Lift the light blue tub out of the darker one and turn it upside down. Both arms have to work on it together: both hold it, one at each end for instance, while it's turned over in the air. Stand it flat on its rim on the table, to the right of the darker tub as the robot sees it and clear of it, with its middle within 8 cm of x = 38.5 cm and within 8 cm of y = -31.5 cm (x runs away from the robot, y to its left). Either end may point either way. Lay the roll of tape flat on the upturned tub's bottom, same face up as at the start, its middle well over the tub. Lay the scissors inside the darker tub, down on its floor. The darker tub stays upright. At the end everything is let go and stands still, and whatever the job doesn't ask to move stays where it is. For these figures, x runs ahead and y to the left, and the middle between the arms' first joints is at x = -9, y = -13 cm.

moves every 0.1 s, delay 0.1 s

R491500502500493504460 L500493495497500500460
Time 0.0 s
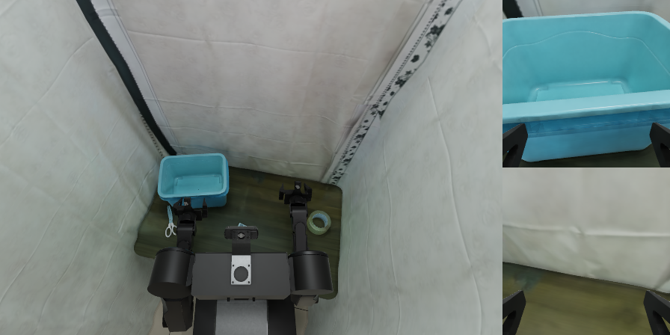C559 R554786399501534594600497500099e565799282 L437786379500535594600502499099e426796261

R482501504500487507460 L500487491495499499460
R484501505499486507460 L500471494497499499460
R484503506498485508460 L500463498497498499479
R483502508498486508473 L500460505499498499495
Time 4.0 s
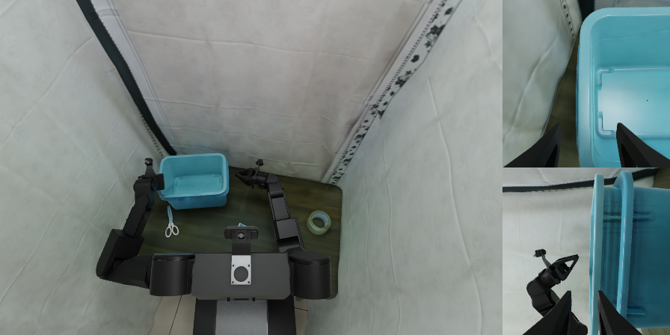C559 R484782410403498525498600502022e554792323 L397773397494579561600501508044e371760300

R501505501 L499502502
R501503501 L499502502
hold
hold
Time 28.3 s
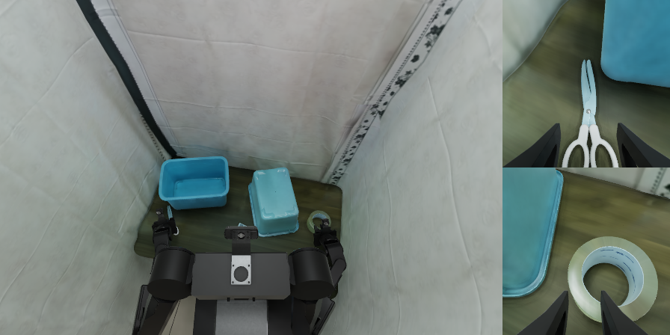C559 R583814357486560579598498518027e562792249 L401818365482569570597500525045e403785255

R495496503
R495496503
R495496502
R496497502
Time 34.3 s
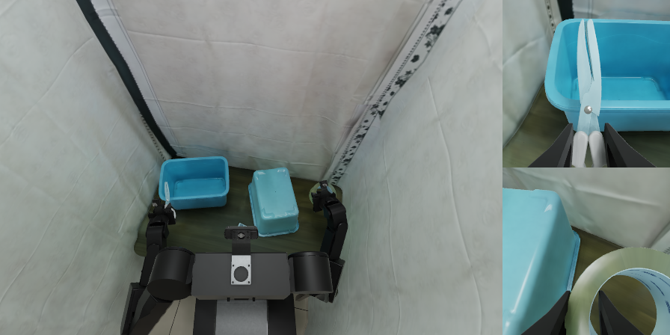C559 R575779385475562575595501530023e583793284 L411778371497546589600496505025e394779257

R472484518503489501490e520489521 L515496524500517504490
R477487514503491500490e523487515 L507497519500512505490
R480491508502493497490 L503496518499510505490
R472493506501495500490 L511500519498514504490
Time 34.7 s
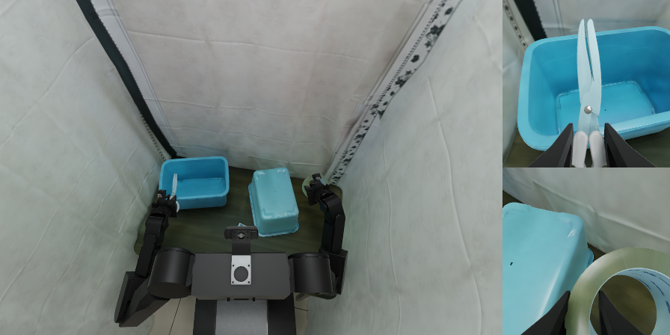C559 R567774390466559573591500542023e590790290 L417776379513546588599499486025e387777266

R469493507501494501490e504496514 L506497520499512505490
R467491506503495501490e505496514 L503498519498511505490
R467491503502494497490 L509502519496514505490
R469487503503495498490 L504500519497511506490
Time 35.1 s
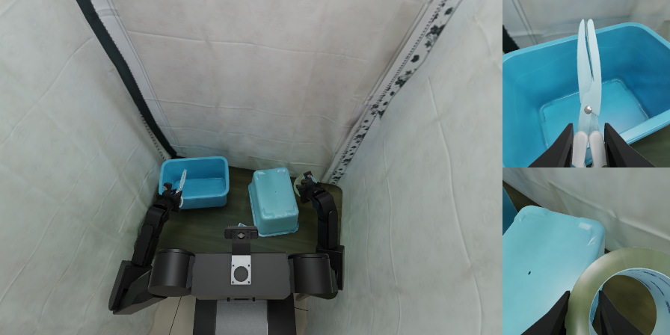C559 R556776392461561570588502547023e590789294 L423777385528549583594502467025e381774276

R466486504504495500490 L502499519497510506490
R462489503503495500490e497499517 L507502518495513506490
R466490502502495500490e503495516 L503501517496510506490
R466488500503494498490 L499501518495509506490
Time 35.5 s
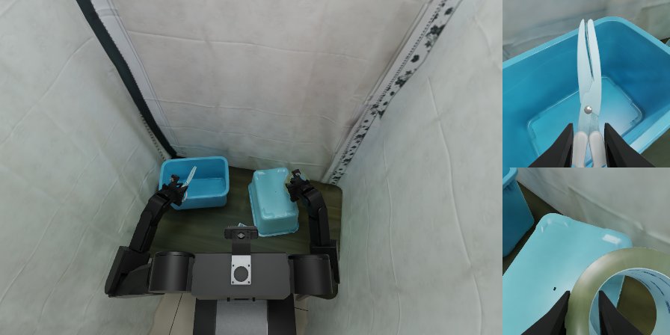C559 R543775393457561567585503552023e587790300 L428777393539555574587505451025e377770288

R468488502503496498490 L503505516493512507490
R469488502503496500490 L499502517495509507490
R463488500502495502490e493498519 L497501517494508506490
R468490500502497500490e498495520 L499505514493509507490
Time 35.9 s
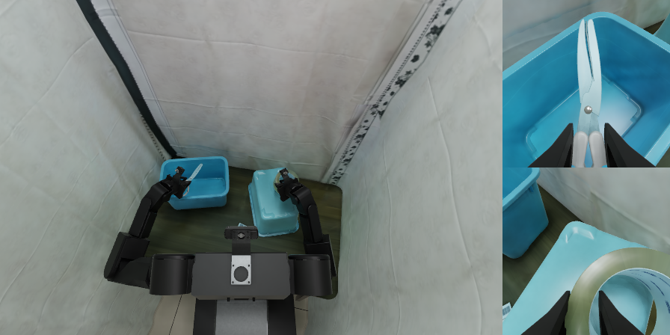C559 R532774394455562564583502556023e584790306 L432778398546563562578505437025e375765301

R469489500503495498490 L497503517494508507490
R482489500503497500490 L497503516493508506490
R492489501503499501490 L498506515493508506490
R498491501e511492506 L499505515494507505490
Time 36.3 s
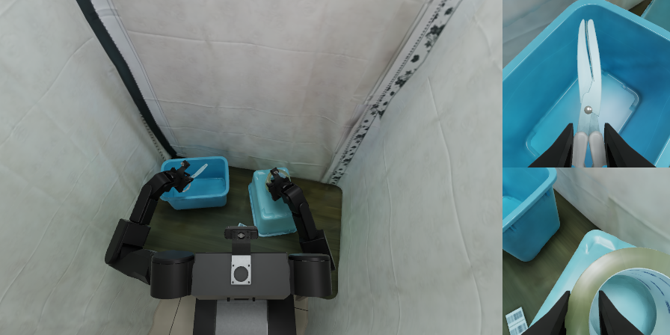C559 R524774393454563562581501559023e583789310 L434780404548573549567505426024e376761312

R498491500e514490507 L499504510495503503490
R500491499503499498490 L502504508496503502490
R499489500503499500490 L502504506496504503490
R498491500 L502502508496504503490
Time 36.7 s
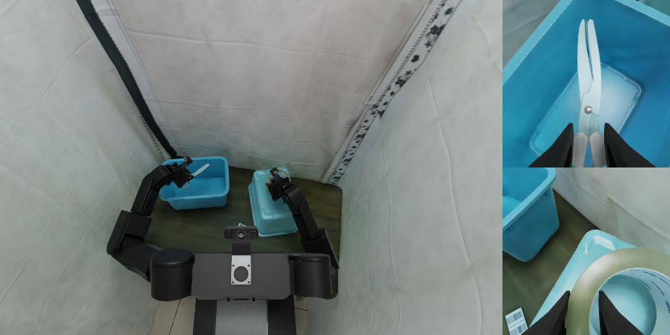C559 R523774393454563562581501559023e586787311 L434782407547578540562504421024e377758320

R498495501e511492506 L502500508496504502490
R499498500e514491505 L502502507496504502490
L501503508497504502490
R502501500 L501502505498502501490e499491509
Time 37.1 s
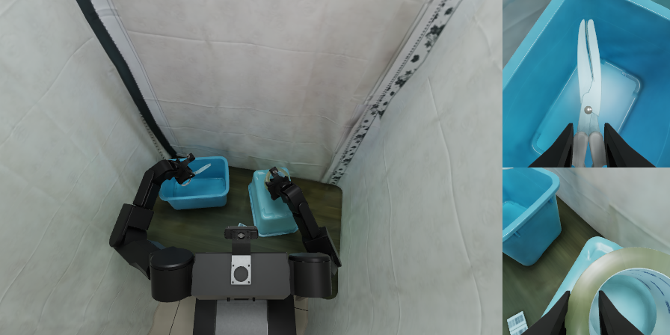C559 R523772394453562563581500559023e588785313 L435783410546582533556502417024e379756326

L500500502e497492504
L497500499
L494498500
L494498500
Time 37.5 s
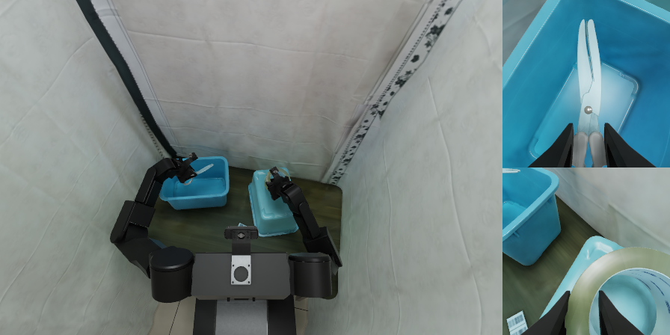C559 R523772394453562563581501559023e589785313 L437784411547583531555500416024e379754328

L494498500
L494498500
L495498500
L497498500
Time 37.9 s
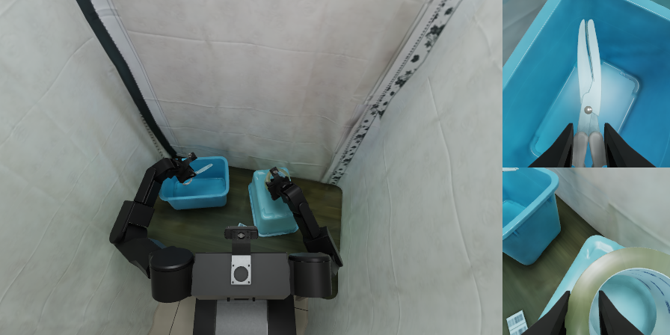C559 R523772394453562563581501559023e589785313 L436783411547583531555500417024e379754328

hold
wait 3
R500505499499500499490 L503514502499507504490
R499511499497500497490 L505529504497513507490
R500510500497501498490 L502527507496507506490
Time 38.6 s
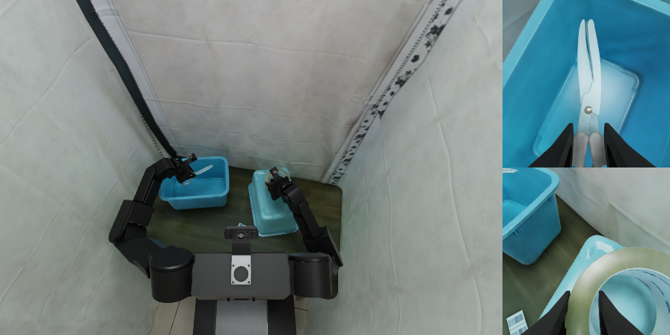C559 R522772393453562563580500560023e589784313 L435785410546584528549503413024e379753329

R501511501497501498490e507495503 L508531505495506504490
R501514501496501498490e508494503 L510536504496509507490
R502515501496500496490 L510537505495508507490
R501513501496501497490 L510537502494506507490
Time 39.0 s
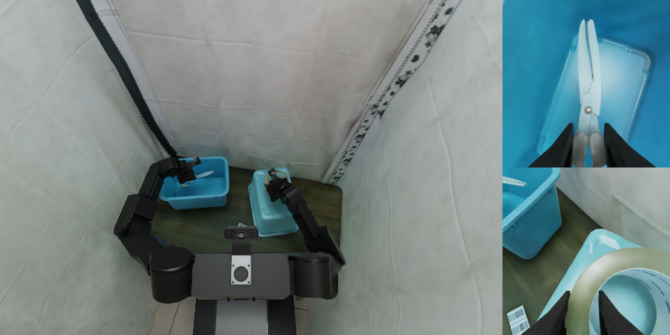C559 R522775392455565561580500560023e591783314 L435796412540590520539503408024e383752335

R502513502495501497490 L506539501494505508490
R501512502495501497490e506493508 L507542500494505508490
R501510503496501498490e508491508 L508541500495503508490
R503509502498500497490 L508535499496502507490
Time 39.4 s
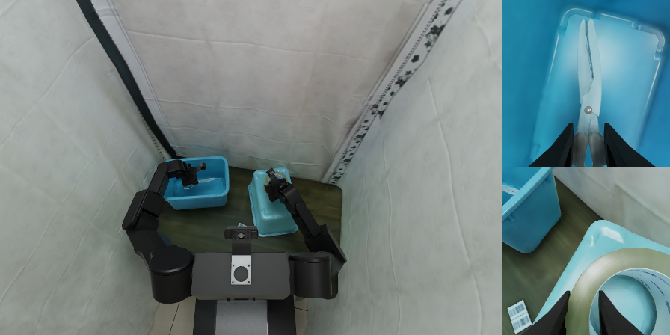C559 R522778392457569558580501559023e592782316 L434810413530595512533502405024e389754340

R503509502 L508529499497502506490
R501508502 L507524499497502505490
R502508502498501499490e506494504 L508520499497502504490
R502508501e508492505 L508513500498501502490
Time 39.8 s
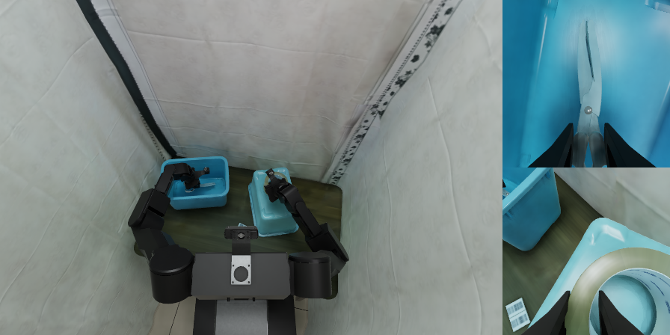C559 R521779392457570557580500560023e594780317 L434820413522597509531501405024e393755343

R504507501 L508512499
R503506502 L508512499
R501506502 L507513498
R501507502 L509513498
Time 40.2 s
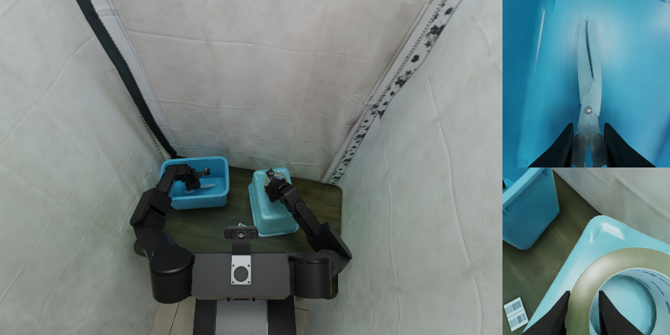C559 R522780392458571557580500560023e596778318 L434823413522597508532501405024e394756344

R501507502e505494504 L509511498
R502506501e506493504 L509512497
R504505501 L509512498
R503504502 L508511497
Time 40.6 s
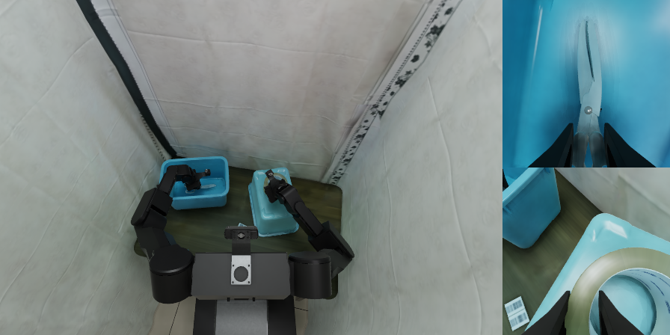C559 R521781392458571556580500560023e598777318 L434825413522597508532501405024e395756345

R502504503 L508508497
R502503502 L508506497
R501502501 L508506498
L509506498
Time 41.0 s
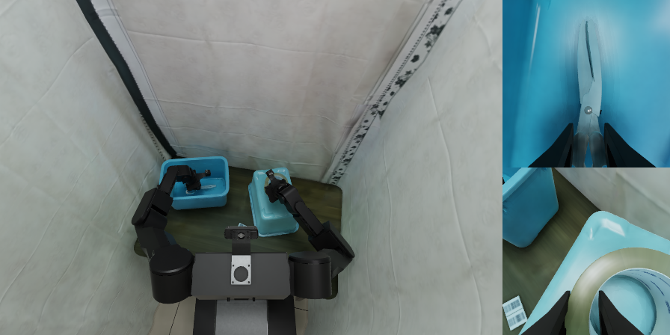C559 R522782393459572556580500559023e598776318 L434826413522597508532501405024e396756345

L508506498
L508504498
L503504498
L500503498
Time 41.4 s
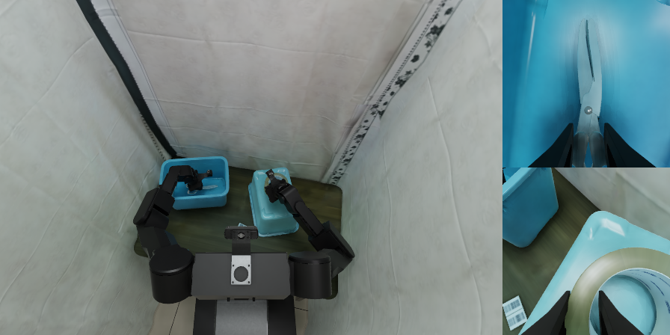C559 R522782393459572556580500559023e598776318 L437826413522597508531500405024e397757345

L499503498
L499502498
L500502498
L500502499
hold
R500500500499500500516 L500500499500500501522
R500500500499500500516 L500498499500501501522
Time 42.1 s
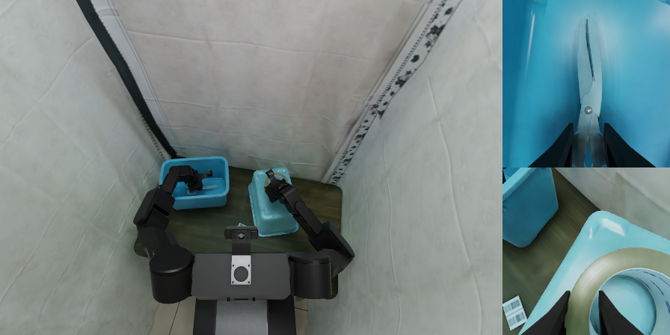C559 R522782393459572556580500559023e598776318 L436827413521597507531500405025e397757345

R503485496503500502515 L502476500501501498520
R507471491505500504500 L502455501502501497500
R507468489508499505500e516491491 L502446504505501495500
R507474490509499505500e516493488 L494449505505500496500
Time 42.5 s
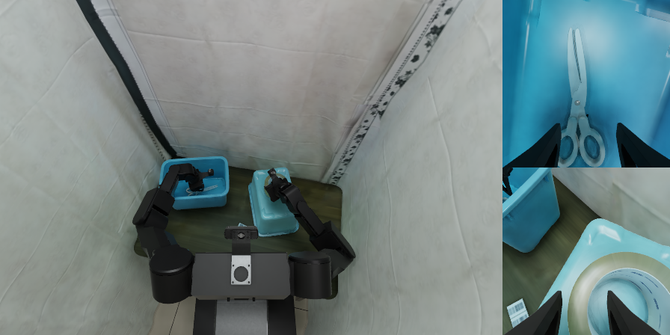C559 R523776392456567559581501559037e599776318 L439820411522597504529497404044e396756345

R506484490507500504500 L493455505504499496500
R503489490507500506500 L496452506506498492500
R502491491507499506500 L495449506508497489500
R504495493505500504500 L491458504507497491500
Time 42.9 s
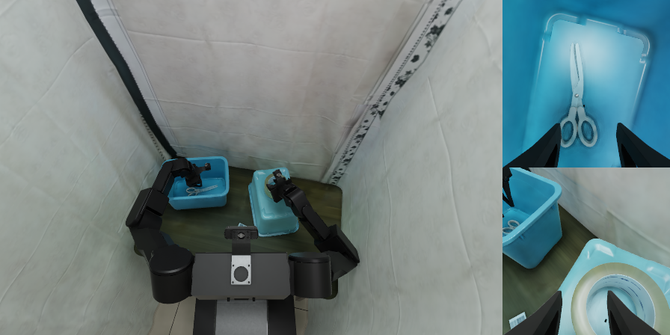C559 R525768390451556567581500559037e603775313 L439806411531595507531497405044e390753342

R503497494506500504500 L492461500507496491500e476484486
R501499494506500505500 L497462497507495490500e476485484
R503502494505500503500 L493465494506497494500
R503501496503500501500 L497475496504499495500
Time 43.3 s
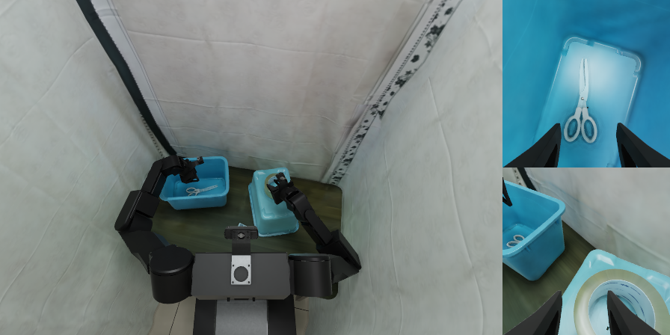C559 R525766389447545572581501559037e604776308 L437793411542590516537499407044e383750337

R503502497 L501479496504498496500
R502501497 L499478495504496495500
R502501497 L497479492504497495500
R502501497 L496484493502497496500e487493488
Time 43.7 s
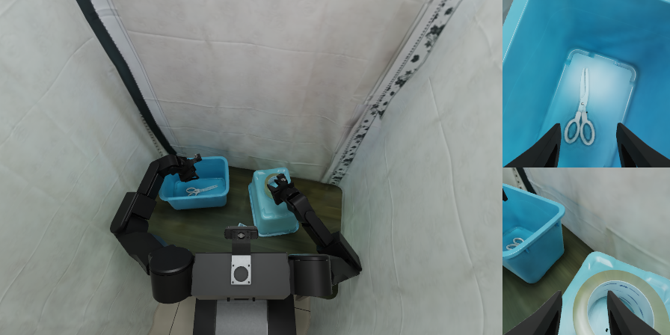C559 R525766389447543572581501559037e604776307 L438786411546587521541500409044e380748335

R501501497 L498486494502497497500e489492491
R501501497 L496487494502498499500
R500500498 L498486494502499498500
L499487493502499498500
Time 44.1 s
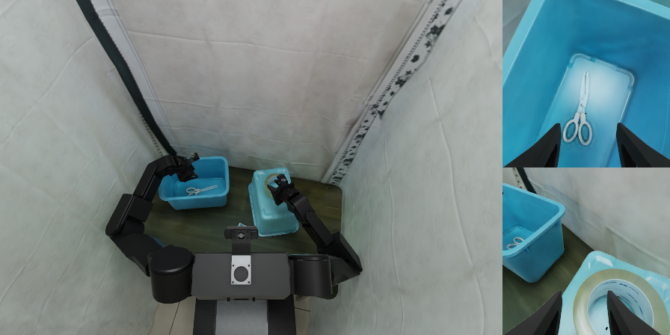C559 R525766389447544572581501559037e605776306 L438783410548584524545500411044e378747332

L498489494502499498500
L498492494
L497493496
L496493496
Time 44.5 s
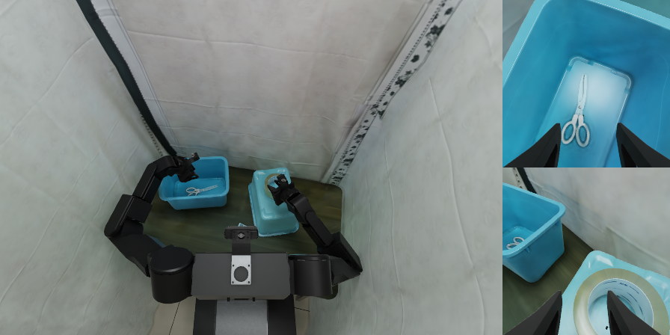C559 R525766389447544572581500559037e605776306 L439781409549584525545500411044e377747331

L496494496
L496494496
L496496498
L499497499
hold
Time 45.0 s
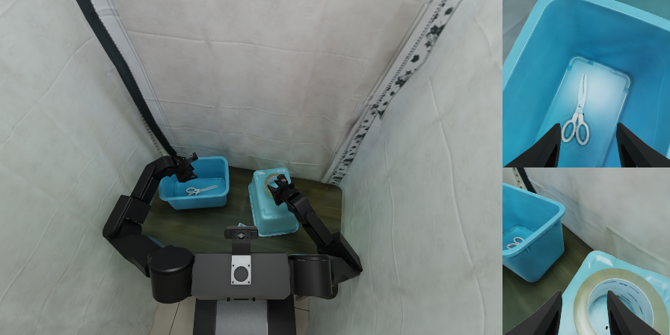C559 R525766389447544572581500559037e605776306 L438780409549583526546500411044e376746330

hold
hold
hold
hold
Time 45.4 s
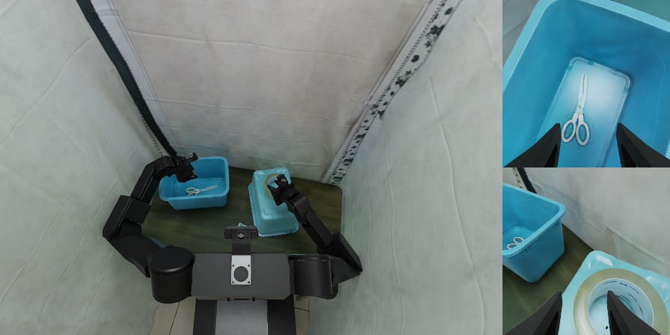C559 R525766389447544572581500559037e605776306 L437780408549583526546501411044e376746330

hold
hold
hold
hold
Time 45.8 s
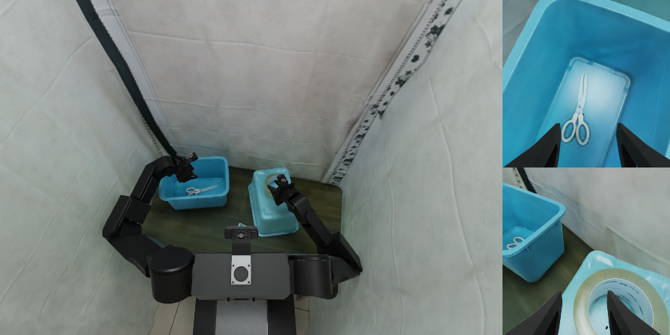C559 R525766389447544572581500559037e605776306 L437780408549583526546501411044e376746330

hold
hold
hold
hold
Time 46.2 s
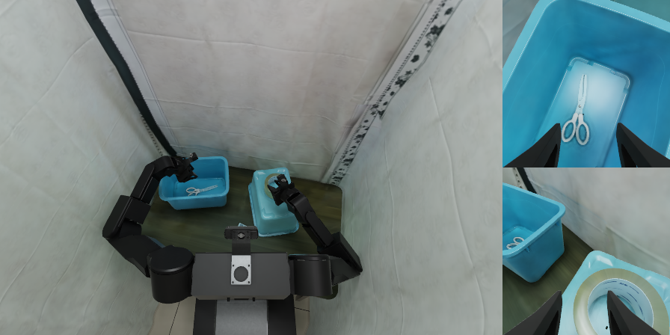C559 R525766389447544572581500559037e605776306 L437780408549583526546501411044e376746330

done
